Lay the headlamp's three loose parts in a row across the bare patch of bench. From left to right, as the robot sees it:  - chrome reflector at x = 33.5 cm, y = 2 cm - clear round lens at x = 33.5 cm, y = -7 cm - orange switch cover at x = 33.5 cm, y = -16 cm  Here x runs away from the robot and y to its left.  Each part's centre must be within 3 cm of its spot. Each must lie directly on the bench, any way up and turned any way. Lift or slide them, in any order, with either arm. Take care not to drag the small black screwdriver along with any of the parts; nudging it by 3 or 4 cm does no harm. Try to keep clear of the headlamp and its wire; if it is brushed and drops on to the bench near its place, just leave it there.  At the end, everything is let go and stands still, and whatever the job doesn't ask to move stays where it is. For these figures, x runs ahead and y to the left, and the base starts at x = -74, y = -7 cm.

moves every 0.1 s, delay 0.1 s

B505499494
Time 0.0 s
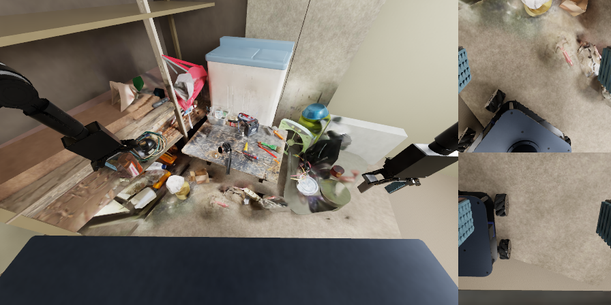C548 R621622306498600500600502499085 L398623337499596528577483561085 E500548

R502500501 L501501497 B510499491
R502500501 L501500497 B515498487
B518497486
B518497485
B518497484
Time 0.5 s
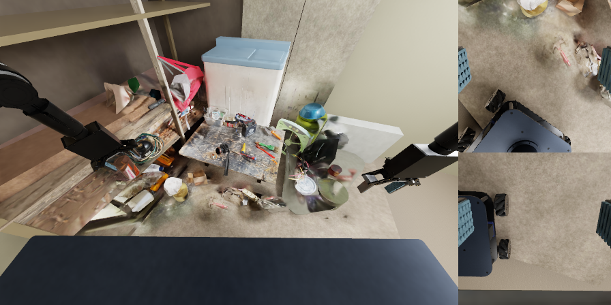C548 R620619312498600500600502499085 L397619344499596528577483561085 E500548

B518497484
B518497484
B518497484
B518497485
B518497485
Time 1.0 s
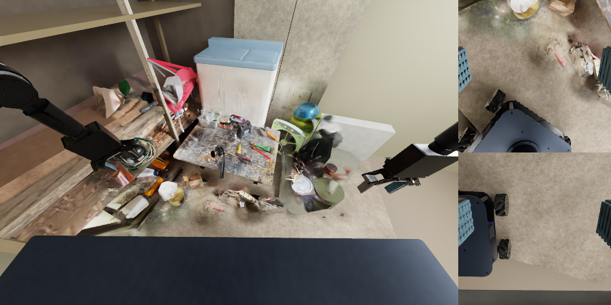C549 R625621308498600500600502499085 L401621340499596528577483561085 E500548

B518497485
B519496484
B519496484
B519496484
B519497484
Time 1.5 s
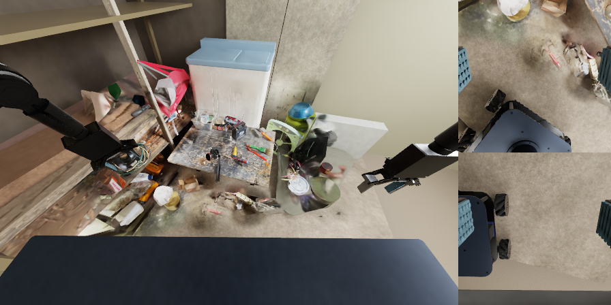C548 R623618311498600500600502499085 L400618344499596528577483561085 E500548

B518497484
B518497485
B518497485
B518497484
B518497484
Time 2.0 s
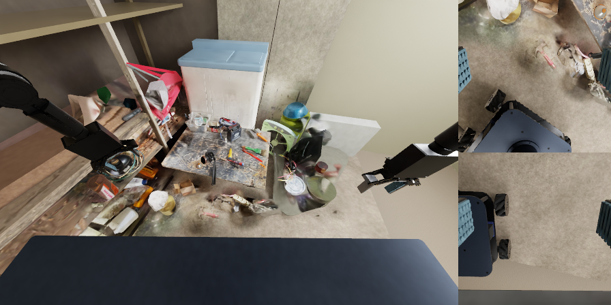C548 R623614311498600500600502499085 L400614343499596528577483561085 E500548

B518497484
B518497484
B519497485
B519497485
B519497485
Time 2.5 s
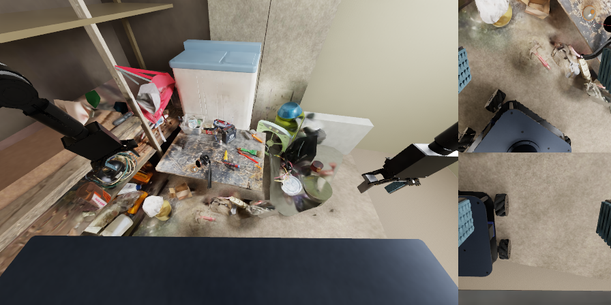C548 R623619311498600500600502499085 L400619343499596528577483561085 E500548

B518497484
B518497484
B518497484
B518497484
B519497484
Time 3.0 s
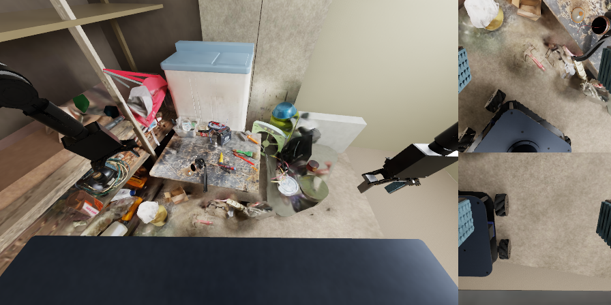C548 R624618309498600500600502499085 L401618342499596528577483561085 E500548

B519497484
B519497485
B518497485
B518497485
B518497484
